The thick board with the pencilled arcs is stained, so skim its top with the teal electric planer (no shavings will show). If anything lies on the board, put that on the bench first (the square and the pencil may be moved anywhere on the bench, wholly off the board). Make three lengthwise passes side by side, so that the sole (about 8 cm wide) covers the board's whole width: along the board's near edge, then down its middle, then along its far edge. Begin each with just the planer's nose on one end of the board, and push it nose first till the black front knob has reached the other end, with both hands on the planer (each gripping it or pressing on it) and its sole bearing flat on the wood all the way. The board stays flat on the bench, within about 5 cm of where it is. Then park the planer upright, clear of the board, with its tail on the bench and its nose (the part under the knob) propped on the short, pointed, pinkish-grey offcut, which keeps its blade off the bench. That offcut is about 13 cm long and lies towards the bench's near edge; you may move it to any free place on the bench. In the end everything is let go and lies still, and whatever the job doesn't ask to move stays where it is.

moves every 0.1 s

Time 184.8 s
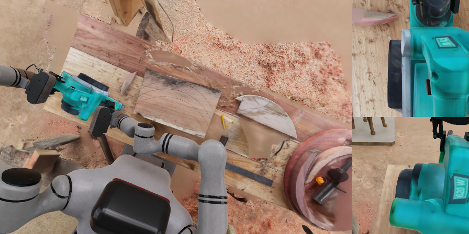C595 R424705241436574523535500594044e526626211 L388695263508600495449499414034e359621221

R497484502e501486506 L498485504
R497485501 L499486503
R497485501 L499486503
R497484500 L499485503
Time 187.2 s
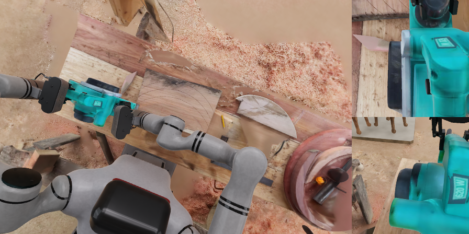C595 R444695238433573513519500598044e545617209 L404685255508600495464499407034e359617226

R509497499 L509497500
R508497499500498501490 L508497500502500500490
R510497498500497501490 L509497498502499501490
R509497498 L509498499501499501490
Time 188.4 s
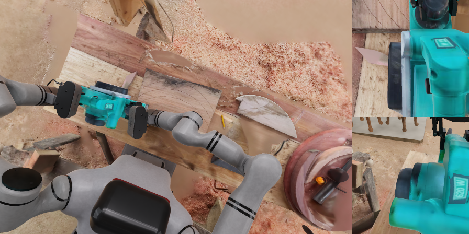C595 R454696237432573508512500599044e553621204 L413685250509600496471498404034e362619230

R502499500 L502500502
R500500500 L500501502
R499501500 L499502503
R499502500 L499503503
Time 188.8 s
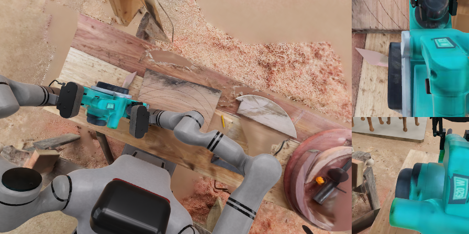C595 R455697237432573508511500599044e553622203 L414686250509600496471499404034e363620230

R498502500 L499504502
R498502499 L498503502
R498502500 L498503502
R498502500 L498503503
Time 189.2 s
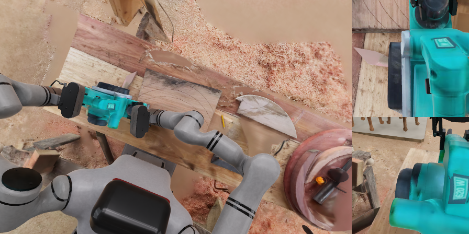C595 R455699237432573508511500599044e553623203 L414688250509600496471499404034e363621230

R498501500 L498502503
R498501500 L498502502
R498502500 L498502503
R498502500 L499502503
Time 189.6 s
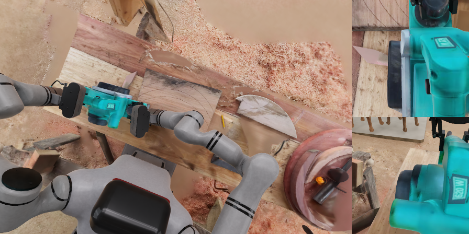C595 R454699237431572508512501599044e553624203 L414689250508600496471499404034e363622229

R499502500 L500501502
L501500502
L501499502
L501499502
L501499502
L501499502
L501499502
L501499502
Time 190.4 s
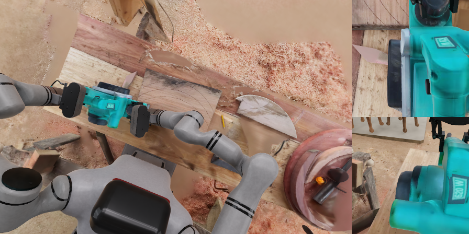C595 R454699237431572508512501599044e552624202 L413689250508600496470499404034e363622229

L501499502
hold
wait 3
R502501499 L503499500
R504501498 L504499499
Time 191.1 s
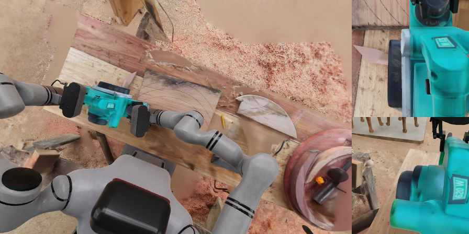C595 R454699237431572508512500599044e553624202 L414689251507600497470499405034e363622230

R507501497 L507499498
R509501496 L509499497
R509502496 L509499496
R509502495 L509499496
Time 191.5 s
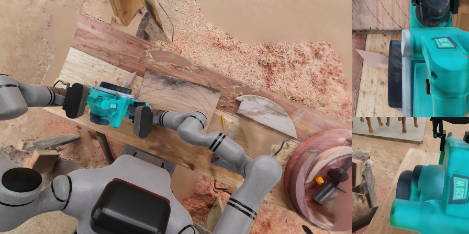C595 R457699237431572509512499599044e555624201 L416688250507600497470500404034e365622232

R510502495 L510500496
R510502494 L510500495
R510502494 L509500495
R510502494 L509500496
